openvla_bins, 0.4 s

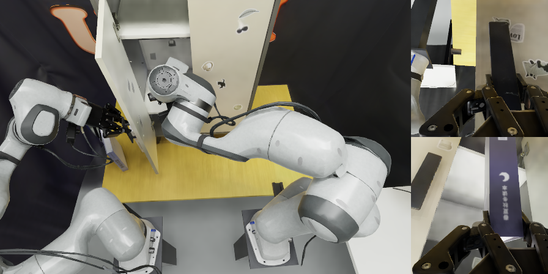R -136 -163 889, -12 -9 99, -93 35 -8, 37. L -291 -38 892, 64 27 72, -18 -86 48, 32. Camera 1313, -1 -49 -87

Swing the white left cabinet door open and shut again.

114 105 150 165 116 160 0 128 128 128 128 128 128 0
